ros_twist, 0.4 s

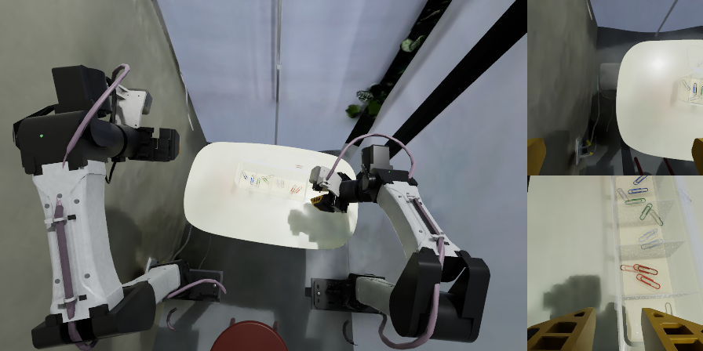R 253 -121 103, 12 68 -72, 98 -20 -4, 29. L 275 276 310, 47 -1 -88, 0 -100 1, 94. Camera 8 16 817, 38 2 -92, 7 -100 1

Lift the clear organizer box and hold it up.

right_twist: {linear: {x: -0.002, y: 0.004, z: -0.027}, angular: {x: 0.01, y: -0.02, z: 0.01}}
right_gripper: {position: 0.028}
left_twist: {linear: {x: 0.000, y: 0.000, z: 0.000}, angular: {x: 0.00, y: 0.00, z: 0.00}}
left_gripper: {position: 0.094}
